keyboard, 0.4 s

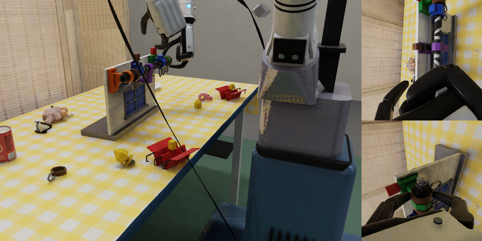R -47 196 1117, -83 55 5, 53 82 -22, 33, tips -7 73 134, -6 128 140, -14 89 85, -32 88 81, -51 93 79. L -83 99 901, -55 67 50, 66 72 -23, 39, tips 13 65 135, 15 126 141, 20 86 84, 37 87 77, 55 94 72. Camera 391, 0 35 93, 100 0 0

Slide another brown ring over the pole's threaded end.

R> w1 z4 L> z5
